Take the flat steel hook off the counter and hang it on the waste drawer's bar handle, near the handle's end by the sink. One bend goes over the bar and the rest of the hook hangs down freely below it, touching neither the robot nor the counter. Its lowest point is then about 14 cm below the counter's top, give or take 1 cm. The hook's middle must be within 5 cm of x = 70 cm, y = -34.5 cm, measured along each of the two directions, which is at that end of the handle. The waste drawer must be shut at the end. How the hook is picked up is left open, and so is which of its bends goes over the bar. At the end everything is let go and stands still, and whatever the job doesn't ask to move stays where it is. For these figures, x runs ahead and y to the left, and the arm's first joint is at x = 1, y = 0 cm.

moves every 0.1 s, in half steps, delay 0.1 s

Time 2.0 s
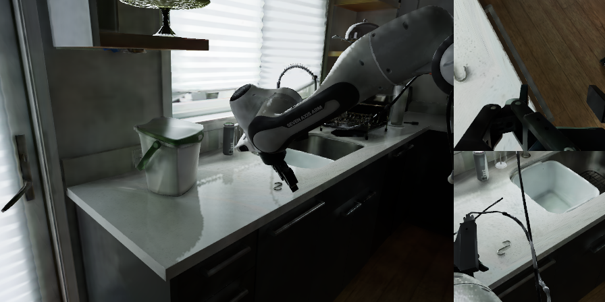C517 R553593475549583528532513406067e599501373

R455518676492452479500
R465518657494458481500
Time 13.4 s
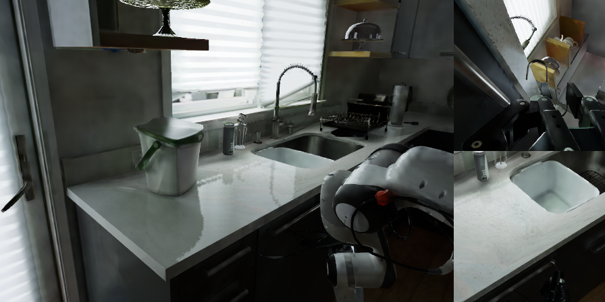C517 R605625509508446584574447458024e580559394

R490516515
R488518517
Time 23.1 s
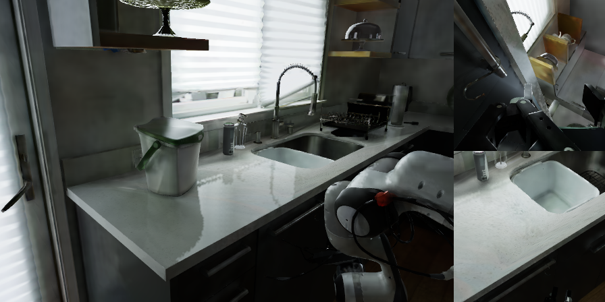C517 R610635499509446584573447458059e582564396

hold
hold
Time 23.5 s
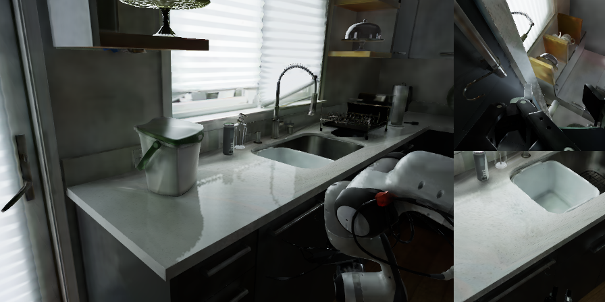C517 R610635499509446584573447458059e583564396

hold
hold
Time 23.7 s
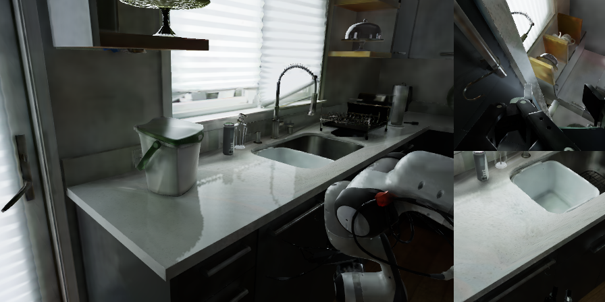C517 R610635499509446584573447458059e583564396

hold
hold
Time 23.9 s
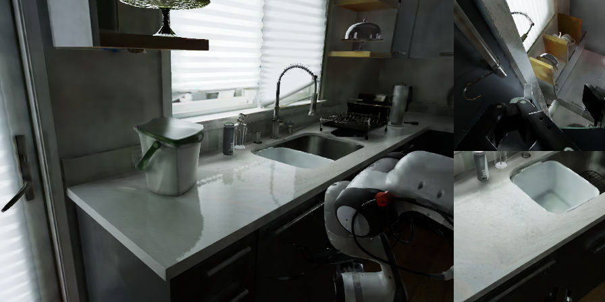C517 R610635499509446584573447458059e583564396

hold
hold
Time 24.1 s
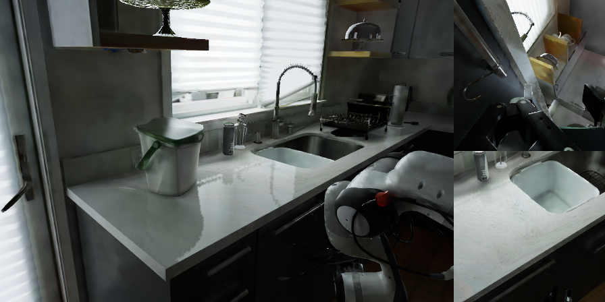C517 R610635499509446584573447458059e583564396

done
